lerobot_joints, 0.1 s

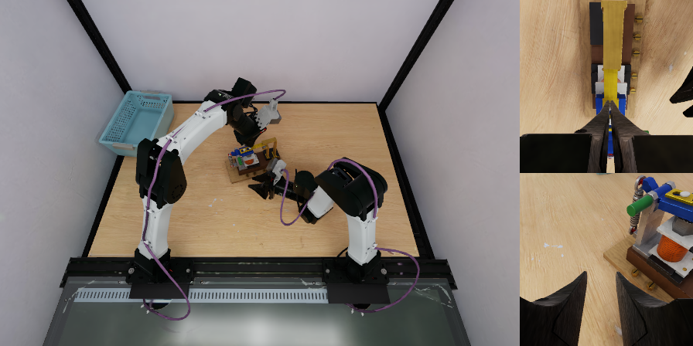R joints 37 117 28 86 -30 1, 288 19 84, 39 92 -3, 92 -39 -3, 30. L joints -31 124 116 -58 19 36, 406 24 151, 18 -47 -86, -94 -33 -1, 0. Camera -119 -3 849, 50 0 -86, 0 -100 0
{"right_j1.pos": 37.3, "right_j2.pos": 117.5, "right_j3.pos": 28.5, "right_j4.pos": 86.1, "right_j5.pos": -29.9, "right_j6.pos": 0.9, "right_grip.pos": 34, "left_j1.pos": -30.8, "left_j2.pos": 124.1, "left_j3.pos": 116.0, "left_j4.pos": -57.5, "left_j5.pos": 19.1, "left_j6.pos": 35.8, "left_grip.pos": 0}

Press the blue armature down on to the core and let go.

{"right_j1.pos": 37.3, "right_j2.pos": 117.7, "right_j3.pos": 28.6, "right_j4.pos": 87.7, "right_j5.pos": -30.0, "right_j6.pos": 1.0, "right_grip.pos": 34, "left_j1.pos": -30.7, "left_j2.pos": 124.6, "left_j3.pos": 114.1, "left_j4.pos": -56.0, "left_j5.pos": 19.4, "left_j6.pos": 36.1, "left_grip.pos": 0}
